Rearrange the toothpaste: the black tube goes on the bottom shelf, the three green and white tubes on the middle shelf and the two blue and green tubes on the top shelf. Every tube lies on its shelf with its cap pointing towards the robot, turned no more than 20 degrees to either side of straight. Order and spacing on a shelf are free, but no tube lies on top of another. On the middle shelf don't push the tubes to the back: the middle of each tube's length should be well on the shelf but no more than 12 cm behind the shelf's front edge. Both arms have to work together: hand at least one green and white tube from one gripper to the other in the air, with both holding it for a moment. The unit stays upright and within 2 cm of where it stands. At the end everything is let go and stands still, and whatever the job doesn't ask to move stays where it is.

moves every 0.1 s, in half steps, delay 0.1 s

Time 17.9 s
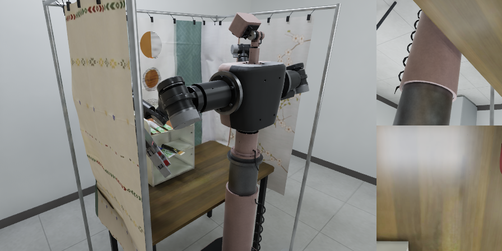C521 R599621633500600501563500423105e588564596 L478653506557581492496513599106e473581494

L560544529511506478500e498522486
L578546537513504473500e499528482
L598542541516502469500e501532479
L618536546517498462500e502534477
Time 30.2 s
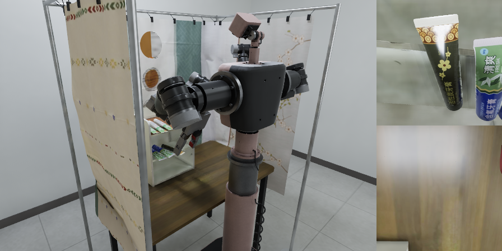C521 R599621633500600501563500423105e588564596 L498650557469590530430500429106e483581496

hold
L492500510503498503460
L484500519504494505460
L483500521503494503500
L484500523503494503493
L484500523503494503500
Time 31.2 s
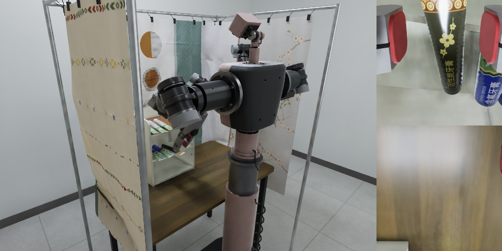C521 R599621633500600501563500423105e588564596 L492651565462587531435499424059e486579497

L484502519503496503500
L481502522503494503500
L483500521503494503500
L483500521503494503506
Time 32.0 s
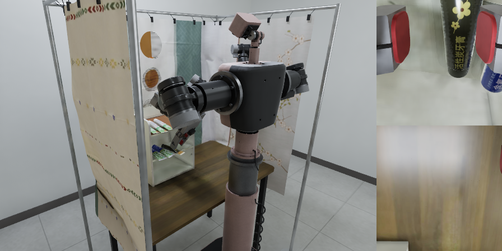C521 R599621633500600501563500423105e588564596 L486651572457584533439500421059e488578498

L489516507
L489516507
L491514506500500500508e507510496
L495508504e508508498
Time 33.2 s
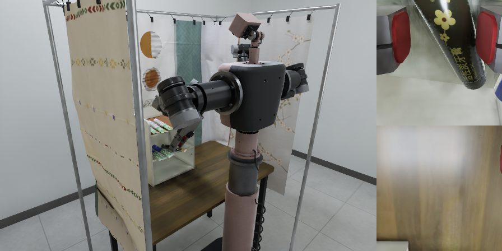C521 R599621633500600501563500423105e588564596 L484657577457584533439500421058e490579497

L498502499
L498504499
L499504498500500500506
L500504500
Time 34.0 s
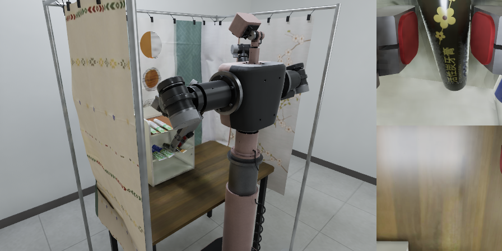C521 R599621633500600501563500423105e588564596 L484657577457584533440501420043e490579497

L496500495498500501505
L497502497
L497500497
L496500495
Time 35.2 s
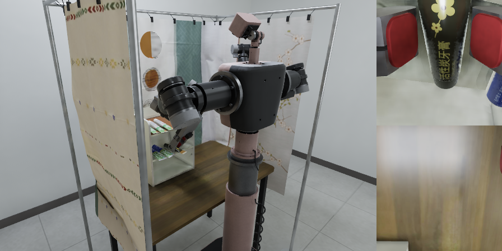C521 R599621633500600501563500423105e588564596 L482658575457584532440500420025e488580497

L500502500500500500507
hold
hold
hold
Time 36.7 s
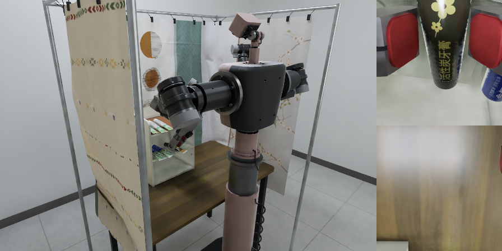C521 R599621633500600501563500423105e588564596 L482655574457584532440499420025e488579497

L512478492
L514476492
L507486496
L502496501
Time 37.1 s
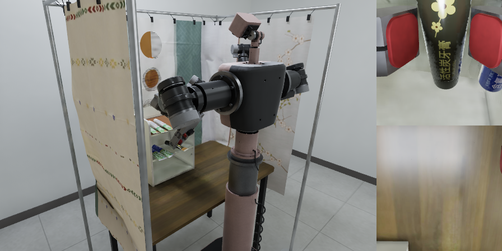C521 R599621633500600501563500423105e588564596 L484652572456584532440499420025e488578498

hold
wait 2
R496506499498496501500e500502500
R482516497494486502500e502506499
R464532491488474501500e504512501
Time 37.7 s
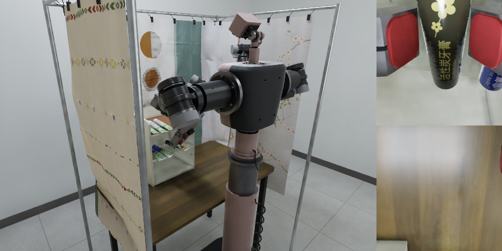C521 R598622633500600500565500424105e588564596 L485651572457584532440499420025e489578498

R449546481482466503500e504516501
R441556464477460506500e506520500
R436558447474460509500e507520502
R439556436470464512500e507520502
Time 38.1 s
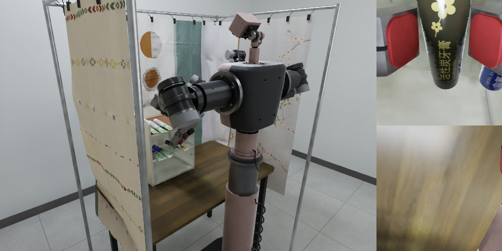C521 R586632628498599486583493445105e589567597 L485651573457584532440499420025e489578498

R446546432472470512500e507516502
R458534439476478511500e504514501
R476520459485486506500e502508499
R491506484494494502500e502504499
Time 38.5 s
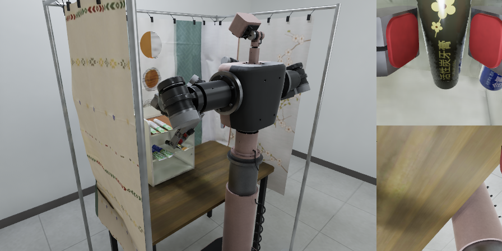C521 R576641615495594467593492464105e590570597 L485651573457584532440499420025e489578498

hold
hold
hold
hold
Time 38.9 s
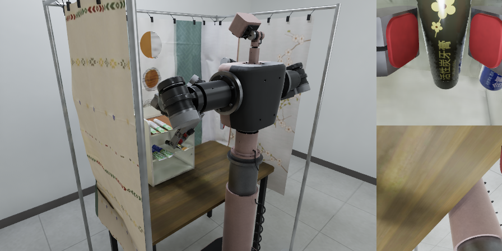C521 R575641614495594465594492466105e591571597 L485651573457584532440499420025e489578498

R497504497e500504500
R491518488494498502500e502508499
R481534474489494505500e506514500
R471548456484490509500e510524499
R464560435476490511500e512530499
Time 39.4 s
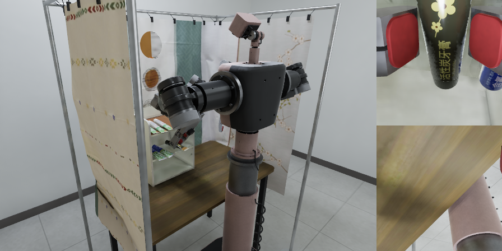C521 R571646610494592460595493469105e591573597 L485651573457584532440499420025e489578498

R456566415470490512500e516536498
R448566392465494516500e519540495
R443560368457498518500e523546492
R438548349451504520500e527548493
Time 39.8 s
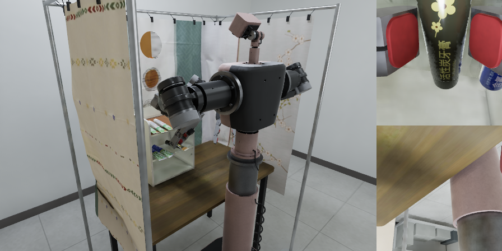C521 R560660590487579440597497476105e595581596 L485651573457584532440499420025e489578498

R433530340447512519500e528550488
R427508338443520518500e532550487
R423488347440530514500e535550484
R419472364438538509500e536550482
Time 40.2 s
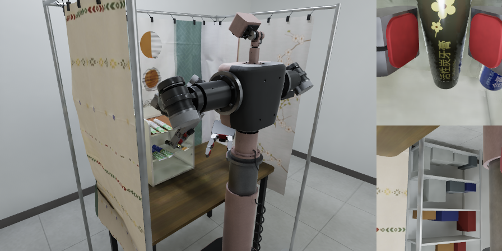C521 R544664556469546417594500465106e601591594 L485651573457584532440499420025e489578498

R416460388437542503500e539546483
R416460421437548497500e544544486
R423470453439550488500e542544480
R426482481441552481500e544542478
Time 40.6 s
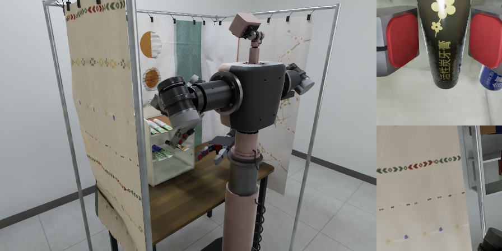C521 R526657535440507420577479440106e609600590 L485651573457584532440499420025e489578498

R437502503444550476500e546540477
R453524517447548473500e544538478
R468542519453542471500e540530479
R484554517459536470500e532522481
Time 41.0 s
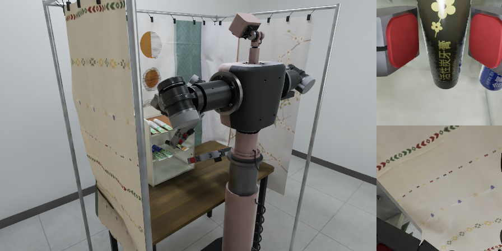C521 R512658537415493448546441433106e617608585 L485651573457584532440499420025e489578498

R494554516465530472500e525514487
R500550515471524477500e521512486
R503540510479516483500e515510486
R503524503489510491500e509506494
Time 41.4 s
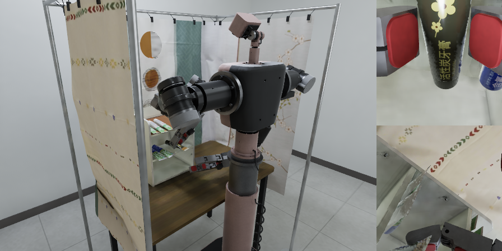C521 R511669539406500467520420443106e622611582 L485651573457584532440499420025e489578498

R501508504497504497500e502502499
hold
hold
hold
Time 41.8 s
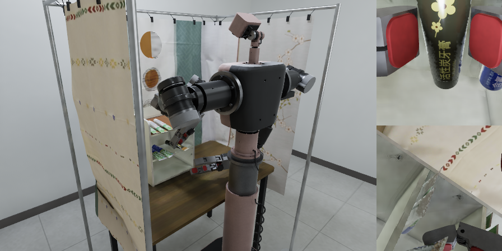C521 R511671540405502470516418445106e623612582 L485651573457584532440499420025e489578498

hold
R497502497499496498500e496496507
R490502486503488495500e485484529
R484498479509478494500e476466556
R481488476514470492500e469448575
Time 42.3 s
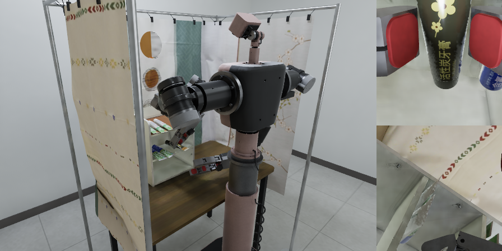C521 R510671538407505464517418445106e621609586 L485651573457584532440499420025e489578498

R479474483521468494500e467432586
R479460493526468497500e471424583
R484456500527472501500e476424571
R485458506524478504500e483436550
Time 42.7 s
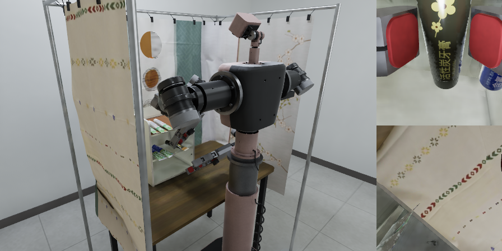C521 R507667534418516446527427437106e614596601 L485651573457584532440499420025e489578498

R491474505518486503500e490460530
R495488505507496502500e497484511
hold
hold
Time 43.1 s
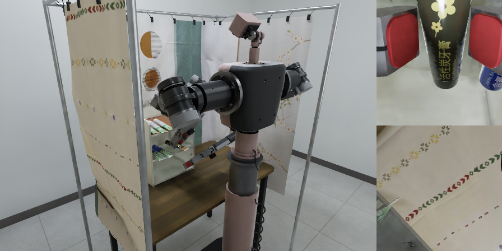C521 R505662535422521441534434433106e612588607 L485651573457584532440499420025e489578498

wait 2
R498500499e500500500
R493504496497504497500e501504496
R485506492494508493500e502510493
R477508485489512491500e503516489
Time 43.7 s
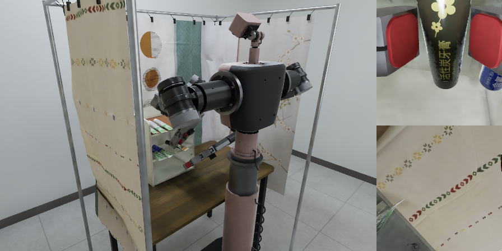C521 R504663535421521442531432433106e613589607 L485651573457584532440499420025e489578498

R471510483487516489500e504520484
R468514480484518486500e507524481
R465512477481520482500e509526479
R465514477478522479500e510526476
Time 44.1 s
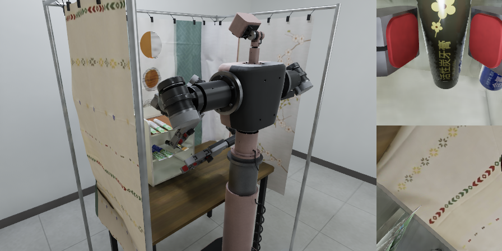C521 R497666531417523450516423438106e614593603 L485651573457584532440499420025e489578498

R464514475475524478500e509528473
R465514477475524476500e510530470
R468512480472526472500e512530470
R471510483472526472500e513530465
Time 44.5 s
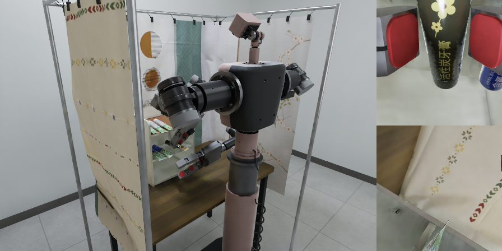C521 R490669526413531461491413452106e616599597 L485651573457584532440499420025e489578498

R477512485471526471500e513530463
R481510491469526469500e513528463
R486510495466524468500e511524464
R493510504471524469500e511522464
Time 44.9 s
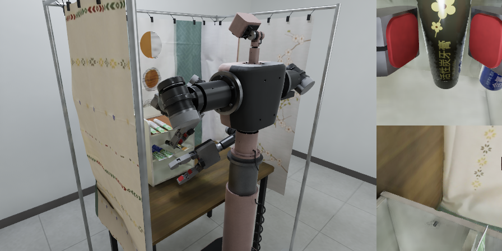C521 R485672524415543469463410476106e619606589 L485651573457584532440499420025e489578498

R502512506469524469500e512522461
R506510515471524471500e514522461
R517514518471524469500e515520463
R525512524471522471500e513518465
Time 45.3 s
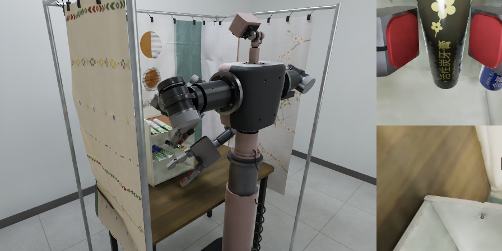C521 R487675525422556472441419504106e621610582 L485651573457584532440499420025e489578498

R532514526473520470500e514516467
R538520527475520470500e510514468
R541518528476520473500e510512470
R545518527477518475500e513512473
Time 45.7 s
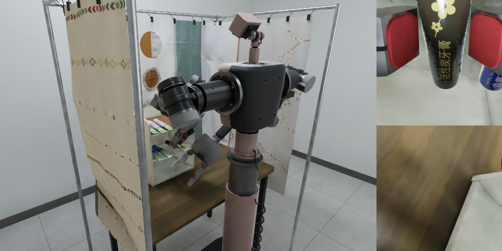C521 R494679531432567471427437528106e624613575 L485651573457584532440499420025e489578498

R549520526479516477500e510510476
R546518525483514478500e509508479
R545516521486512481500e507506481
R540512518488512485500e508506485
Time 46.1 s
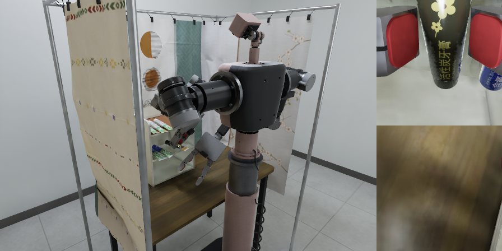C521 R504682536440574468422455543106e626615570 L485651573457584532440499420025e489578498

R535512513488510487500e507504488
R524510510493506489500e504502491
R514506506496504495500e501502496
R505502503e503502497
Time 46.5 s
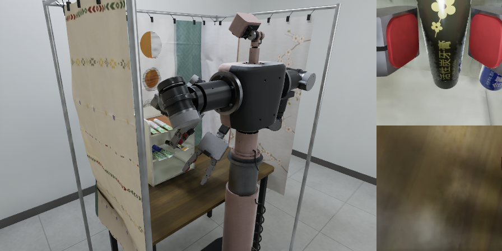C521 R510684538445576466421465550106e627616568 L485651573457584532440499420025e489578498

hold
hold
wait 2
R503500510499502498500e496500501
R507496531494506493500e486498502
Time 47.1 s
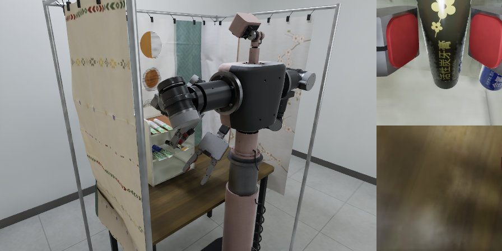C521 R511684538445576466421466551106e627616568 L485651573457584532440499420025e489578498

R513488555488512487500e476494502
R520480567483518482500e466492505
R524468566476518482500e463490508
R530460556473518485500e465490508
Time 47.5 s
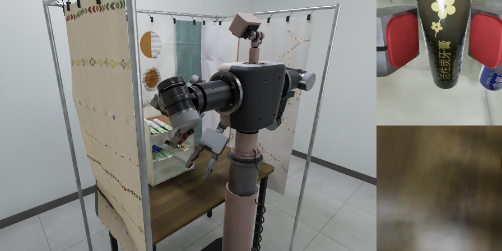C521 R515682549451579463423481561106e622615568 L485651573457584532440499420025e489578498

R531458543475516486500e471490508
R524462529478512489500e475492507
R512474515486508495500e485494504
R505490505496504499500e498500499
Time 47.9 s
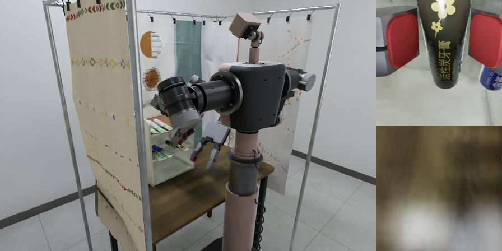C521 R521674557454576455429498571106e616613570 L485651573457584532440499420025e489578498

hold
hold
hold
hold
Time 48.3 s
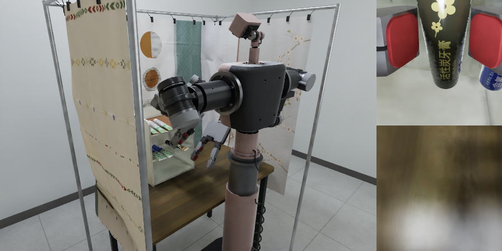C521 R521673558453576455430499571106e616613570 L485651573457584532440499420025e488578498

L502500499500502500500e498504499
L507502496498508501500e495508495
L512504492496514499500e494512493
L518506489494520500500e493518489
L525506485492526500500e492524488
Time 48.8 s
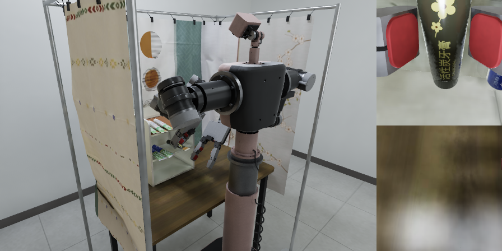C521 R521673558453576455430499571106e616613570 L487651572459585534434498425025e488580497

L528506482489530499500e492528486
L530508479489534499500e491532482
L530506475490538501500e490536478
L529504469490542503500e489538474
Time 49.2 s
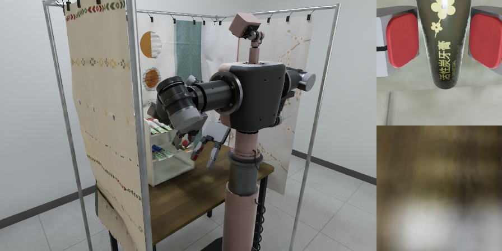C521 R521673558453576455430499571106e616613570 L493652568468587536417493444025e486586493

L526504468493542504500e490538472
L523502465493544504500e490540470
L522500461493544506500e491538467
L520500459496542507500e493538467
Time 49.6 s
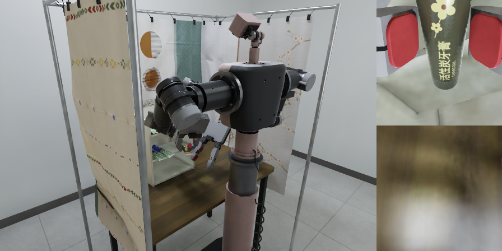C521 R521673558453576455430499571106e616613570 L498652562477589540404487475025e484594487

L516500460498542507500e494536464
L512498459498540509500e494534464
L509498458498538509500e497530466
L508498461498534509500e499526467
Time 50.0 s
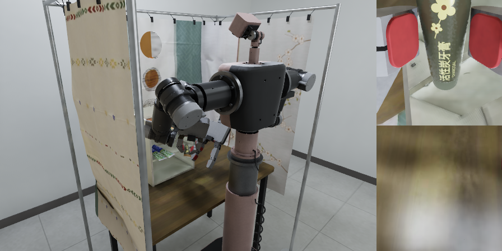C521 R521673558453576455430499571106e616613570 L502652553485588544402480506025e482601480

L505498465501528510500e500522471
L506496469500526508500e499520473
L505498474500522506500e500516477
L501498481502514506500e499512482
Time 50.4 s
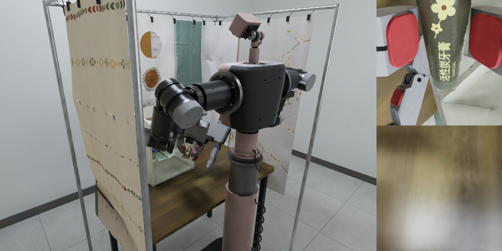C521 R521673558453576455430499571106e616613570 L503651546488588547407473527025e482605475

L501500487501508504500e499506490
L501500496e499502496
hold
hold
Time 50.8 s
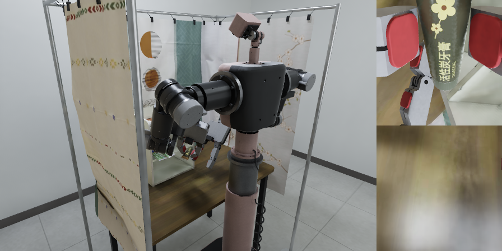C521 R521673558453576455430499571106e616613570 L503651545489587548409472531025e482607473

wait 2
L500502500e500500500
L504510501496506499500e501502498
L509520504491510498500e505506495
L512530505491514496500e508508492
L514538506488518495500e509512487
L516546506488520493500e511510487
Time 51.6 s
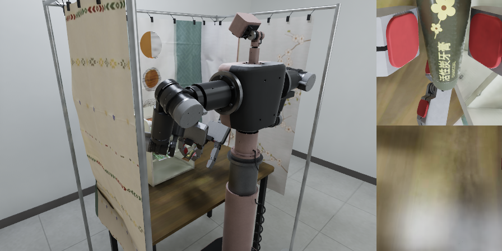C521 R521673558453576455430499571106e616613570 L505656545495590543413475542025e483608471

L521550507487522491500e510512485
L520554505489522489500e512512484
L521556507489524484500e514514482
L520558505491522484500e514514482
